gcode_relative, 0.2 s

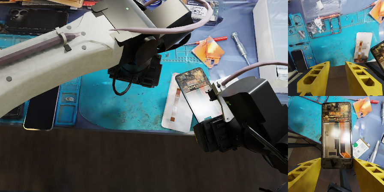R 179 -182 113, 40 20 -90, 40 -92 -3, 69. L 279 -2 136, 25 -1 -97, -18 -98 -4, 35. Camera 2 0 702, 37 -4 -93, 2 -100 5

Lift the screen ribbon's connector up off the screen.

T1 G91 G1 X-5.6 Y-16.4 Z2.9 A-0.2 B0.1 C-5.1 S58.7
T2 G91 G1 X0.9 Y-18.2 Z-13.8 A0.0 B0.2 C-0.6 S34.0
